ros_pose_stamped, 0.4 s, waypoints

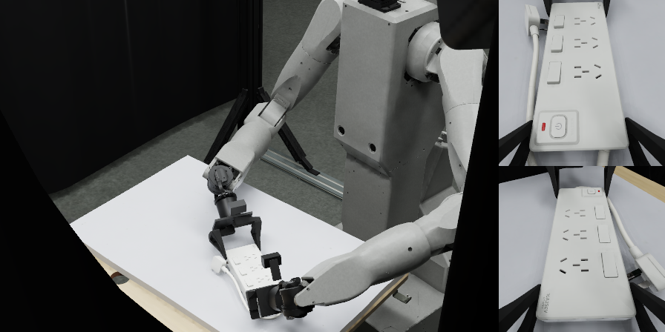R 576 30 22, 29 82 -50, 94 -34 -1, 90. L 635 207 23, -27 -72 -64, -94 35 0, 90. Base. Camera 1570 1264 1343, -53 -64 -55, -77 64 0
right_pose: {position: {x: 0.5758, y: 0.0304, z: 0.0218}, orientation: {x: -0.712, y: -0.494, z: -0.405, w: 0.291}}
right_gripper: {position: 0.0898}
left_pose: {position: {x: 0.6355, y: 0.2069, z: 0.0232}, orientation: {x: 0.519, y: -0.743, z: 0.241, w: 0.348}}
left_gripper: {position: 0.0898}
base: {forward: 0.0000, left: 0.0000, turn_left: 0.000}

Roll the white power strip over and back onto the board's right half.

right_pose: {position: {x: 0.5759, y: 0.0308, z: 0.0216}, orientation: {x: -0.712, y: -0.494, z: -0.405, w: 0.291}}
right_gripper: {position: 0.0864}
left_pose: {position: {x: 0.6364, y: 0.2074, z: 0.0252}, orientation: {x: 0.519, y: -0.743, z: 0.242, w: 0.347}}
left_gripper: {position: 0.0866}
base: {forward: -0.0001, left: 0.0000, turn_left: 0.000}
